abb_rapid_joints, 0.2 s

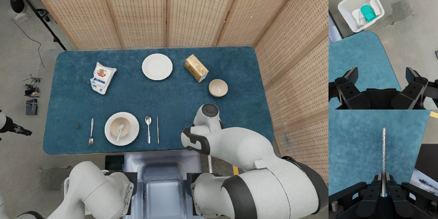R joints 5 -9 6 -171 2 157 40, 289 -196 63, -8 -2 -100, -96 -25 9, 5. L joints -47 -99 72 -123 88 70 165, 262 704 192, -1 0 -100, 32 95 0, 85. Camera 72 4 1107, 32 -1 -95, 1 -100 1
T_ROB_R: MoveAbsJ [5.1,-9.2,6.2,-171.2,2.2,157.1,39.7], vmax, fine, tool0;
T_ROB_R: g_MoveTo 5.3;
T_ROB_L: MoveAbsJ [-46.7,-99.4,72.0,-122.8,88.1,69.6,165.4], vmax, fine, tool0;
T_ROB_L: g_MoveTo 85.0;

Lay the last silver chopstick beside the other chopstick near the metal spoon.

T_ROB_R: MoveAbsJ [9.8,-7.8,7.6,-168.0,2.6,156.5,31.0], vmax, fine, tool0;
T_ROB_R: g_MoveTo 0.2;
